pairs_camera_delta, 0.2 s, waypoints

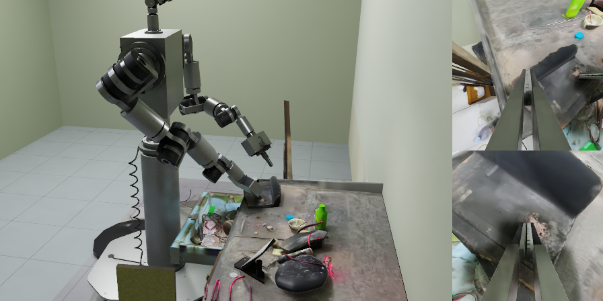R 141 201 2047, 53 56 63, 61 27 -75, 3. L 202 62 2152, 55 83 -10, -58 28 -77, 0. Camera 922, 0 -94 -34

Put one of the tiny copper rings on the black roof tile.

R: position x=+1 y=-2 z=+0 rotation rx=-0.3 ry=-0.5 rz=+0.2 grip=+4 | L: position x=+0 y=-1 z=-3 rotation rx=+0.0 ry=+0.1 rz=+0.3
